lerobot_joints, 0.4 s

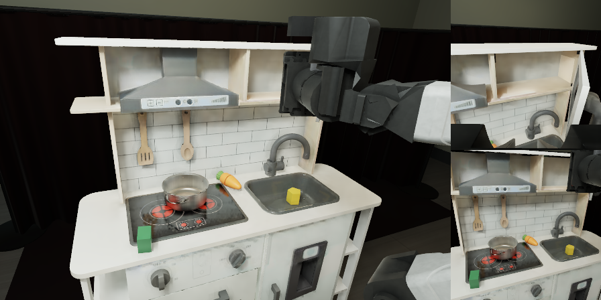R joints 25 47 42 3 45 0, 305 8 305, 94 -35 -2, -35 -94 2, 28. Camera -146 322 424, 86 -34 -39, -35 -94 4
{"j1.pos": 24.7, "j2.pos": 46.6, "j3.pos": 41.7, "j4.pos": 3.5, "j5.pos": 45.0, "j6.pos": -0.3, "grip.pos": 38}

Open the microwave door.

{"j1.pos": 19.3, "j2.pos": 56.8, "j3.pos": 44.6, "j4.pos": 10.7, "j5.pos": 53.8, "j6.pos": 0.2, "grip.pos": 38}
